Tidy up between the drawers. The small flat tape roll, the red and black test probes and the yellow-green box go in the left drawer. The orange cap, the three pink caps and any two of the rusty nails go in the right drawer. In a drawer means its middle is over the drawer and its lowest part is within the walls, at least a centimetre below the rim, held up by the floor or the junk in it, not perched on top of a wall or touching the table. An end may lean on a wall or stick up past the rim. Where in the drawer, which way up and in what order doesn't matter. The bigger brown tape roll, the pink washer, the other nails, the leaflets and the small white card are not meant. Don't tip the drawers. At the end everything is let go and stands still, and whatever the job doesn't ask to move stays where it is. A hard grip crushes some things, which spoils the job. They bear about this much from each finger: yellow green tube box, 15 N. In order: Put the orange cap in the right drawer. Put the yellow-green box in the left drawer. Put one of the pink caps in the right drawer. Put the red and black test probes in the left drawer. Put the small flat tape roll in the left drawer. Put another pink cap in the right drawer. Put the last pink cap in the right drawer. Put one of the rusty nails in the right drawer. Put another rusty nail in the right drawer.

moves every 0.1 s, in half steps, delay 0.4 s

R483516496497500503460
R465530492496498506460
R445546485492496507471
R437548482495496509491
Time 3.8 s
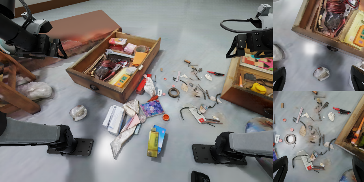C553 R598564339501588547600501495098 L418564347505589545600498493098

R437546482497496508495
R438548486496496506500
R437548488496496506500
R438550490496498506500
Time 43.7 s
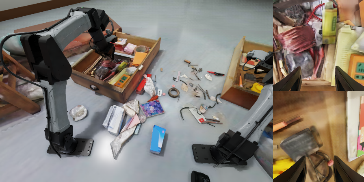C553 R677618374522594525568467565042 L457600391507597523590504456051

R419376545518476486500 L439474453497502503500
R442378538522482485500 L458480469
R443378535522482485500 L459484467495504504500
R440394532519482488500 L456490459493504505500
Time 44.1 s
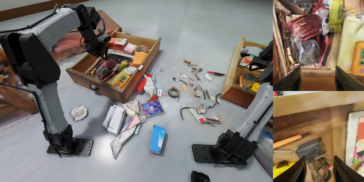C553 R667614377519595524563470571042 L450595385506597524590505457051

R426410536514478492500 L443490449490504506500
R414418538512476493500 L437482443491502506500
R405436542510474498500 L435474444493502505500
R388458549508470503500 L437476443491504506500
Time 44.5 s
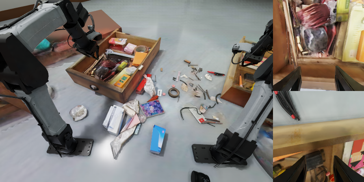C553 R656610381516595525555470578042 L441590379505597525590507457051

R369478554504464511500 L439480443489504504500
R367508555501462519500 L455492456489504504500
R387534545497464519500 L472502468490504502500
R444542526496474512500 L485506478490506502500
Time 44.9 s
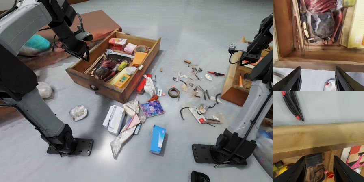C553 R654609382521596521549471582042 L431585371502597524590508458051

R488522513501484504500 L491508488492504501500
R503504518504488500500 L497508493494504500500
R502492523508490499500 L497508497
R503488529510490498500 L497508499
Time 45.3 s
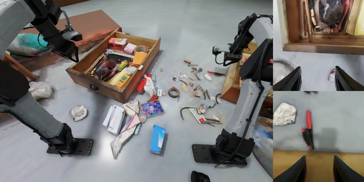C553 R634616387509598516535482592042 L422581364499598522590510458051

R501482525511492500500 L498508501
R502472527513492499500 L500510500
R502466527513494499500 L501510502
R501466525512494497500 L501508502
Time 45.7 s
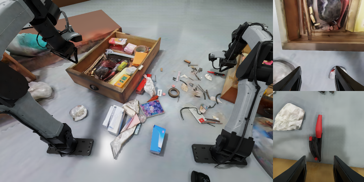C553 R633625386505600508531490595042 L422581363499598521590510457051

R502468523512496497500 L501508502
R500472522510494498500 L501508502
R502466523512496497500 L501508504
R503462525514496497500 L501508504
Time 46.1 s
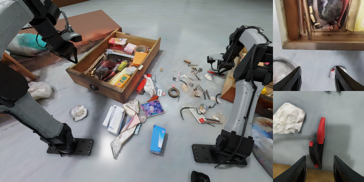C553 R633629386504600506529493596042 L422581363499598520589510456051

R502456523514498497500 L501506504
R501452525516498496500
R501452525516498496500
R502454523516498496500
